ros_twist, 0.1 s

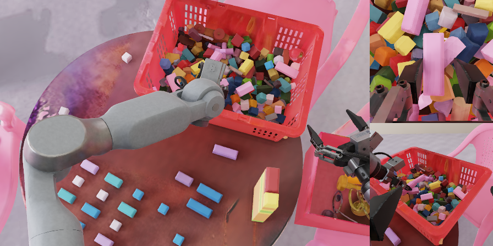R 419 -321 326, 93 28 -25, 29 -96 -1, 98. L 639 -108 97, 53 -23 -82, -40 -92 0, 39. Camera 74 34 1223, 38 -4 -93, -9 -100 0

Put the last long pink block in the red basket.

right_twist: {linear: {x: 0.000, y: 0.000, z: 0.000}, angular: {x: 0.00, y: 0.00, z: 0.00}}
right_gripper: {position: 0.098}
left_twist: {linear: {x: -0.005, y: -0.001, z: -0.006}, angular: {x: 0.00, y: 0.00, z: 0.00}}
left_gripper: {position: 0.040}
